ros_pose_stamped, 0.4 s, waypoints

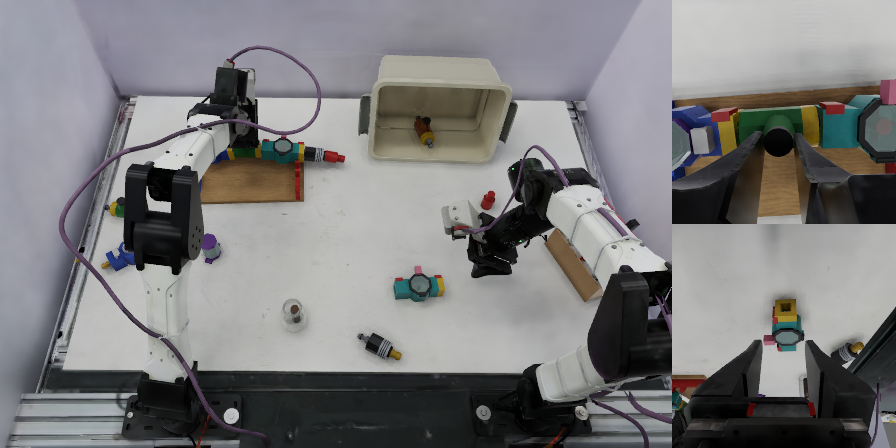R 249 -216 117, -1 57 -82, -100 -2 0, 42. L 563 234 89, 66 -1 -75, 0 -100 2, 20. Camera -184 49 954, 52 -1 -85, -1 -100 1
right_pose: {position: {x: 0.2490, y: -0.2164, z: 0.1166}, orientation: {x: -0.682, y: 0.668, z: 0.213, w: 0.208}}
right_gripper: {position: 0.0421}
left_pose: {position: {x: 0.5632, y: 0.2339, z: 0.0894}, orientation: {x: 0.936, y: 0.004, z: 0.352, w: 0.008}}
left_gripper: {position: 0.0202}

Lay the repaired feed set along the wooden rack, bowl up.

right_pose: {position: {x: 0.2489, y: -0.2163, z: 0.1165}, orientation: {x: -0.682, y: 0.668, z: 0.214, w: 0.208}}
left_pose: {position: {x: 0.5610, y: 0.2349, z: 0.0736}, orientation: {x: 0.941, y: 0.004, z: 0.338, w: 0.008}}
left_gripper: {position: 0.0000}
